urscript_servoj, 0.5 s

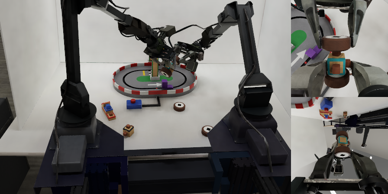R joints 4 43 -4 62 113 43, 345 -90 211, -65 76 -6, -76 -65 0, 50. L joints -42 6 28 -32 25 34, 310 -56 190, 26 -54 -80, -80 -58 13, 42. Camera -723 124 713, 84 -6 -55, -7 -100 0
servoj([0.0715, 0.7526, -0.0622, 1.0783, 1.9767, 0.7519]) # right
rq_move(66) # right
servoj([-0.7362, 0.1016, 0.4844, -0.5499, 0.4337, 0.5875]) # left
rq_move(96) # left

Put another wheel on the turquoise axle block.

servoj([0.0788, 0.7510, -0.0456, 1.0784, 1.9639, 0.7407]) # right
rq_move(219) # right
servoj([-0.7363, 0.1012, 0.4844, -0.5475, 0.4339, 0.5874]) # left
rq_move(255) # left
